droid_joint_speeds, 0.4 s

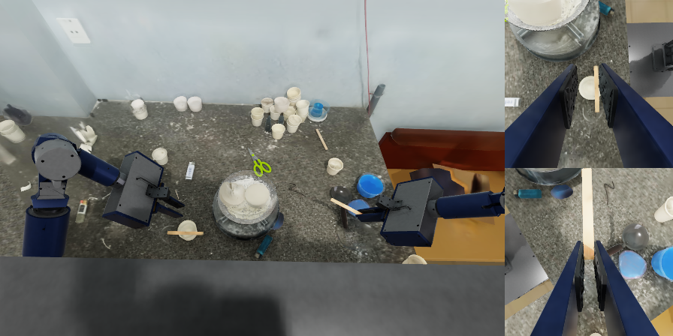R joints -105 50 109 -133 70 95 -36, 369 -305 171, 26 42 -87, 85 -52 0, 8. L joints -93 -93 112 -130 -30 118 50, 372 197 177, 0 -49 -87, -100 0 0, 20. Torso joints 566. Base. Head 0 57. Camera 120 2 780, 54 -1 -84, 1 -100 2

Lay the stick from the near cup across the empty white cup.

[0.83, 0.50, -1.17, 0.24, -0.60, 0.19, 0.01, 1.00, -0.24, -0.18, 0.32, 0.07, 0.10, 0.08, -0.34, 0.76, 0.000, 0.000, 0.000, 0.000, 0.00, 0.00]
